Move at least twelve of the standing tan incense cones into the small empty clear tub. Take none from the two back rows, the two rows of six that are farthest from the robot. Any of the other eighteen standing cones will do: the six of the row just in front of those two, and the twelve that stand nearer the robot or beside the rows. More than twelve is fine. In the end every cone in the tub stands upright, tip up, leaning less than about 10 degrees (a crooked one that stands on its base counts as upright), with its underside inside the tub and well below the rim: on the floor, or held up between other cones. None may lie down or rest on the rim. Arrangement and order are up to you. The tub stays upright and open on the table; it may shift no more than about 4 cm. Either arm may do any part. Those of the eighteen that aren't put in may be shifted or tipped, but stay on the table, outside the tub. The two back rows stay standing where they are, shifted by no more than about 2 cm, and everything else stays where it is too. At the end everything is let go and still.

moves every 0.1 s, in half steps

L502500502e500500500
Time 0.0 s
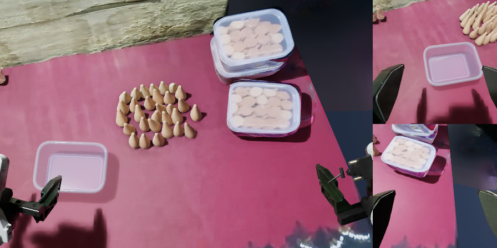C568 R552655297479560577596499527082e545648230 L447661294521561576597495476082e453653229

L505500505e500500502
L512500511502504500500e499498506
L518498518504508501500e498498510
L525496526504510501500e497496514
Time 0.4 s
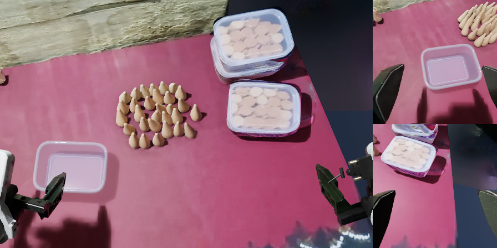C568 R552655297479560577596499527082e545648230 L449662296523561576597496475082e453652229

L529496533506510499500e496496518
L537498537506510499500e496496518
L543496538506512499500e496494520
L548494540506512499500e495492523
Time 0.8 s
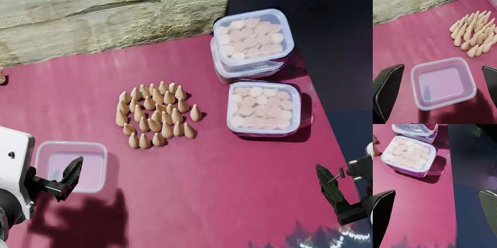C568 R552655297479560577596499527082e545648230 L455662303526559577595497470082e453652232

L553494539506512499500e495492523
L559496538505512497500e497492524
L561494538505512497500e496490526
L564496535505510497500e496488528
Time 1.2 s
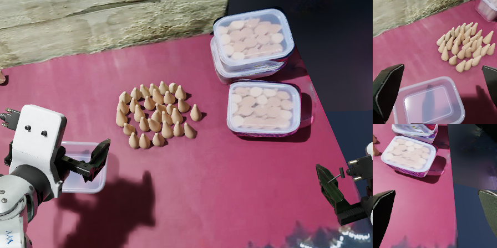C568 R552655297479560577596499527082e545648230 L464661309531556576593497464082e452650237

L565496531503510497500e496488528
L566496527501508496500e496486528
L562496524499506496500e495486530
L560498517497504497500e496484528
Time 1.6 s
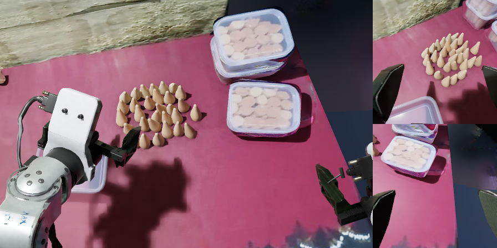C568 R552655297479560577596499527082e545648230 L474661314534556575592496461082e451648241

L554500514495502497500e496484528
L549502509492500498500e496484526
L544506506490498498500e496484526
L539506501490496500500e497484524
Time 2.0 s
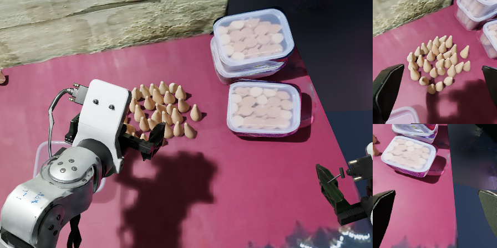C568 R552655297479560577596499527082e545648230 L482663315533560573592495462082e451645246

L531508499487494501500e497482524
L524508495485494503500e497482524
L516508493485492505500e497482522
L510508492485490505500e498482520
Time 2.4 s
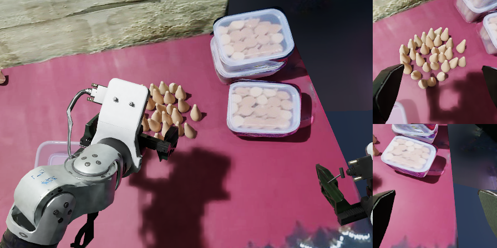C568 R552655297479560577596499527082e545648230 L486665314528568568594495467082e450642250

L506508491484490507500e498484520
L502508490484490507500e498484518
L498506489486490507500e498484516
L494504490486492507500e499486514
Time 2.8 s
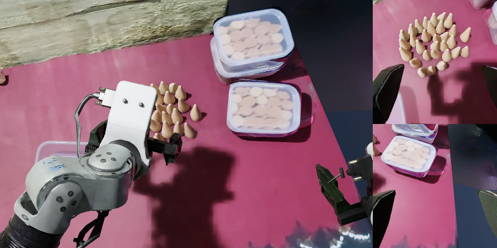C568 R552655297479560577596499527082e545648230 L485668311519576562596498473082e450640252

L494502492488492508500e499486514
L493500494490492506500e499488512
L493498496493494505500e498490510
L494494499495494503500e498490508
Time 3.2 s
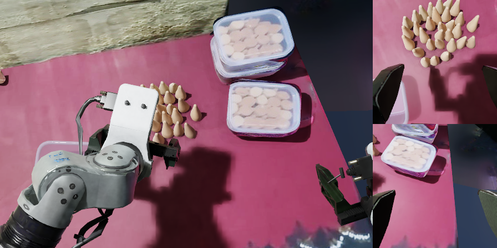C568 R552655297479560577596499527082e545648230 L484670309513581557597501476082e450639254

L495490503e500492508
L499490506e501494506
L500488508
L500488508
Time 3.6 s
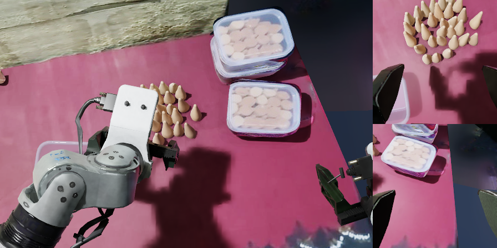C568 R552655297479560577596499527082e545648230 L484670309511582556597502477082e450638254

L500488508
L502488509
L502488509
L500488508
L500488508
L500486508
L500486508
L500486508
L502488509
L500486508
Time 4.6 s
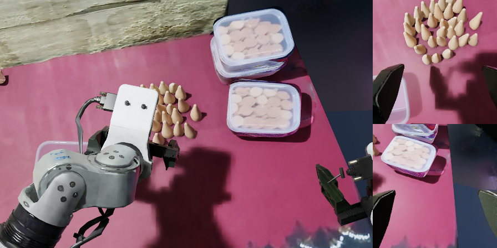C568 R552655297479560577596499527082e545648230 L484670309511582556597502477082e450638254

L500490508
L501490506
L500490508
L500490508
L500490508
L499492506
L499492506
L499494504
L499494504
L499494504
L499494504
L499494504
L499494504
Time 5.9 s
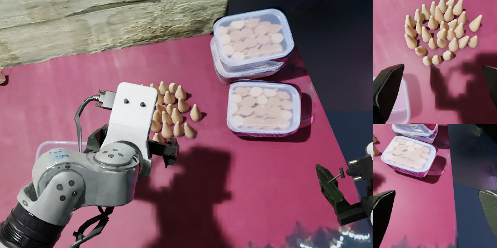C568 R552655297479560577596499527082e545648230 L483669309512581557598502478082e450638254

L501494504
L502496502
hold
hold
hold
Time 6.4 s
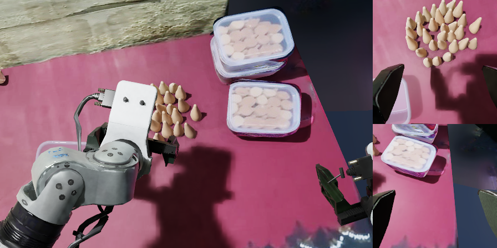C568 R552655297479560577596499527082e545648230 L483669310512581558598502478082e450638254

L504504501496496499460
L505510503496492499460
L509520506492484500460
L512528509489478502465
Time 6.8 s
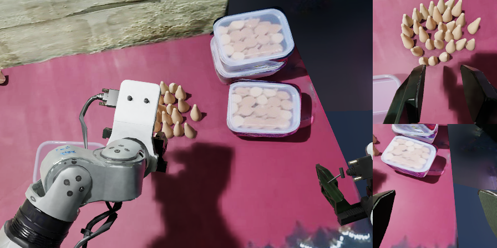C568 R552655297479560577596499527082e545648230 L486670310510583555599499483029e453638255

L512532511489474504478
L508536510488472506492
L504528509490478506500
L501522506492484506500
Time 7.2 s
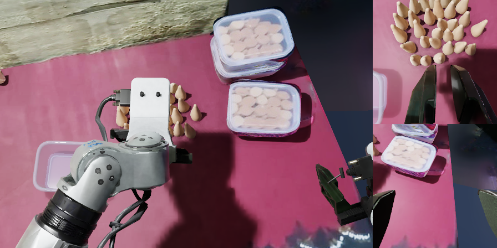C568 R552655297479560577596499527082e545648230 L488675312502586550600499498014e459638257

L497514503497490505500
L500508502
hold
hold
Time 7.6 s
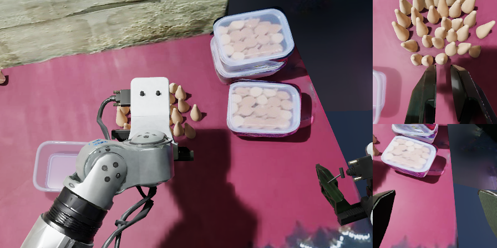C568 R552655297479560577596499527082e545648230 L488677312499587549600500502014e460638257

hold
hold
hold
hold
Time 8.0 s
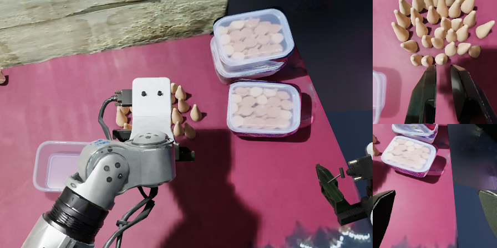C568 R552655297479560577596499527082e545648230 L488677312499587549600501501014e461638257

hold
hold
L498510508
L498520516
L496528516
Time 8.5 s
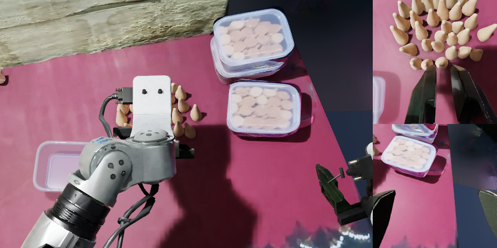C568 R552655297479560577596499527082e545648230 L488678314498587550600501501014e461637258

L497532512
L497526505
L499520504
L500510502
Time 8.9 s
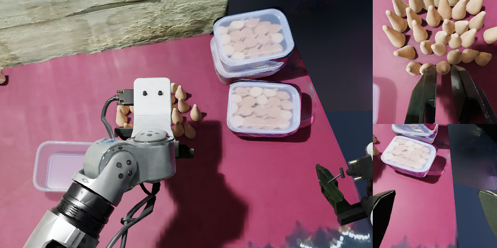C568 R552655297479560577596499527082e545648230 L488683315498587549600502502014e462637258

L498506500
L500500500500502500495
L500500500500502500495
L500500500500500500493
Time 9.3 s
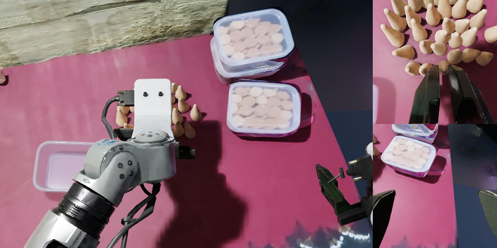C568 R552655297479560577596499527082e545648230 L488683315498587549600502501008e462637258

L498500500500500500494
L498500500500500500495
L500500500500500498495
L500500500500500500495
L498490500500500500504
L498480500
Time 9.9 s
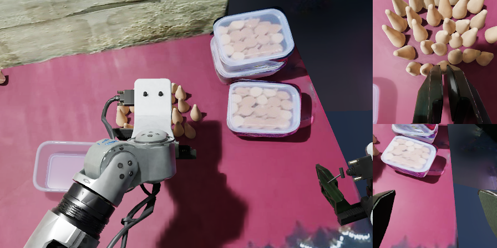C568 R552655297479560577596499527082e545648230 L487682315497587550600502501006e462637258

L500464500
L502456500
L502452500
L502452498
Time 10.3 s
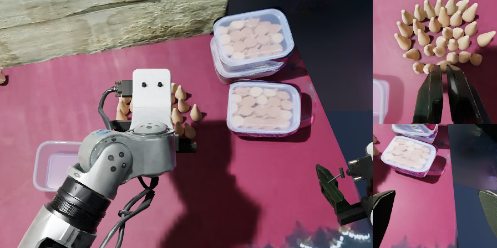C568 R552655297479560577596499527082e545648230 L487675315497587550600503501006e461635259

L497458497
L493462496
L479474491
L472482488499502496500
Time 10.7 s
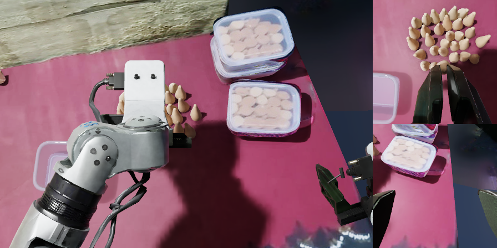C568 R552655297479560577596499527082e545648230 L485669315497587550600503501006e459635259

L448492476499504496500
L431496468499506496500
L422498464501508496500
L426498465501508496500
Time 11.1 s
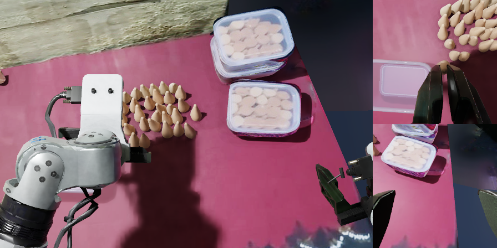C568 R552655297479560577596499527082e545648230 L471670309497587549600503500006e449637254

L441498472501508496500
L457498480501506496500
L480498489e489506485
L493498494e500508492
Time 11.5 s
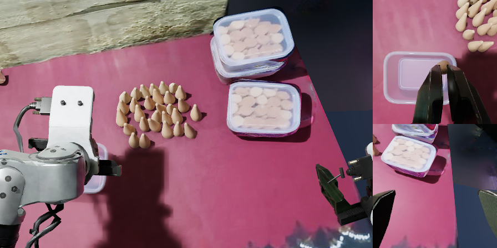C568 R552655297479560577596499527082e545648230 L465670306501587549600502496006e443638250

L497498497
L492502498
L495502497
L495502497
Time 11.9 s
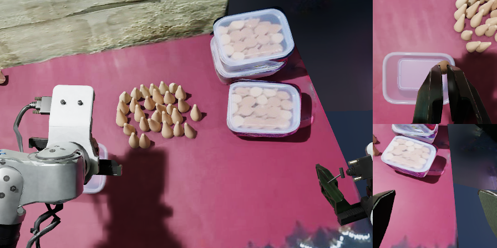C568 R552655297479560577596499527082e545648230 L465669306501587550600502496006e444638250

L495502497
L497502497
L497502497
L497502497
L497502497
L497502497
L497502497
hold
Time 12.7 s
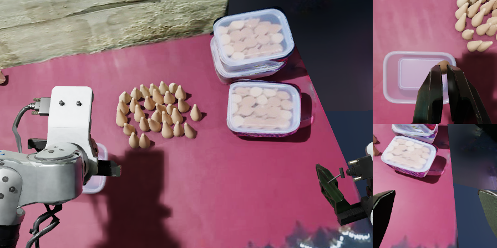C568 R552655297479560577596499527082e545648230 L464670306500587549600502496006e444638250

hold
hold
L500514502
L499528504
L495540505
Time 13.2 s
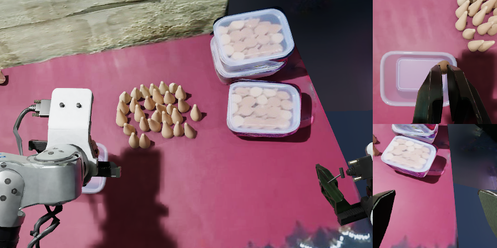C568 R552655297479560577596499527082e545648230 L464672306501587549600501496006e444639249

L496546501500498502500
L498542502
L498538502
L501528504
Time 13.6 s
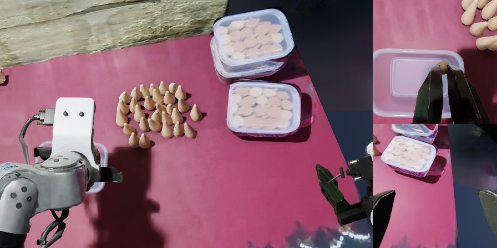C568 R552655297479560577596499527082e545648230 L464679306501587549600501497006e444640248

L501522504
L503516503
L503510503
L502506500
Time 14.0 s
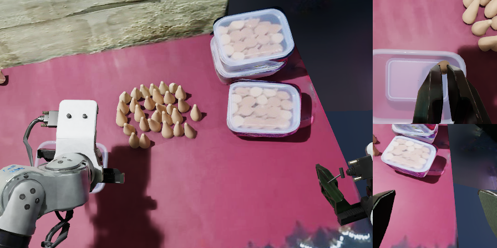C568 R552655297479560577596499527082e545648230 L464681307501587549600501497006e444641248

L500504500
L500504500500498500514
L500504500500498500508
hold
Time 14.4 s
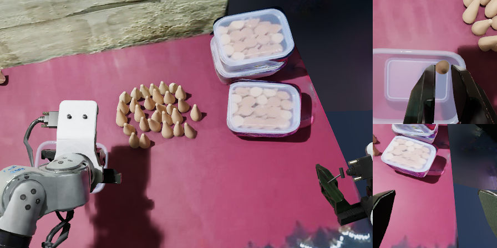C568 R552655297479560577596499527082e545648230 L464682307501587549600500497015e444641248

hold
hold
hold
hold
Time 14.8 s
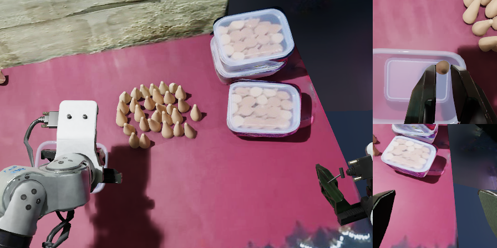C568 R552655297479560577596499527082e545648230 L464682307501587549600501498015e444641248

L500492498
L501480496
L504464499
L508454502500504498500
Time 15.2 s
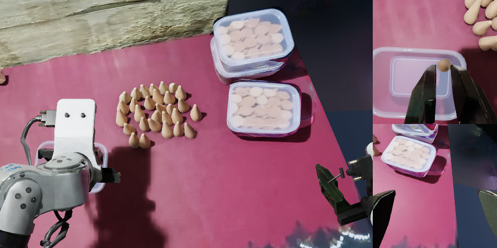C568 R552655297479560577596499527082e545648230 L463679306499587549600502498015e444640249

L518462522502506498500
L524476538500510498500
L528496558498510500505
L532512567498514502505
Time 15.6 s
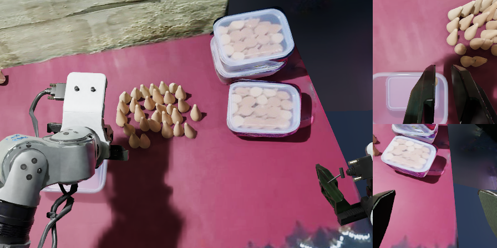C568 R552655297479560577596500527082e545648230 L469674315504586550600500492017e448635255

L527520561497512503500
L517524551499510504500
L506518528499504504500
L497508514
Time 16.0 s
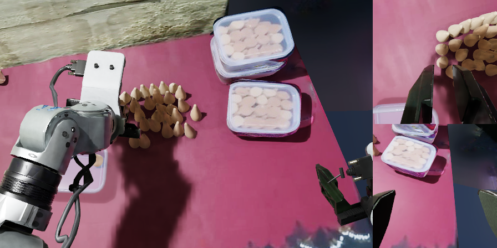C568 R552655297479560577596499527082e545648230 L472677322506587549599500488019e453629262

L499500506
L503494507
L503492507
L503490505
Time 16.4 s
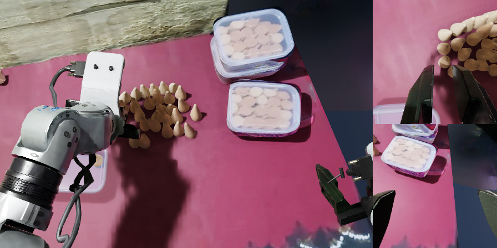C568 R552655297479560577596500527082e545648230 L472678322505587548599501488019e453629262

L503490505
L503490505
L501492504
L503492505
L501494504
L501494504
L503494505
L504502511
